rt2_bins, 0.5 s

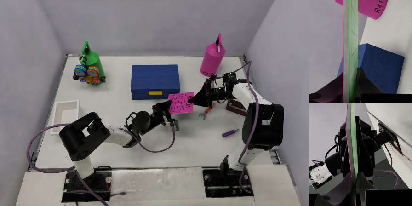R 296 -159 186, 12 94 -33, -38 -26 -88, 3. L 300 -64 157, 57 -82 -2, -39 -25 -89, 3. Camera -173 20 939, 52 -1 -85, -2 -100 0

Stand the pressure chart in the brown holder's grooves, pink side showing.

0 128 128 128 128 127 128 255 121 139 128 127 126 129 173
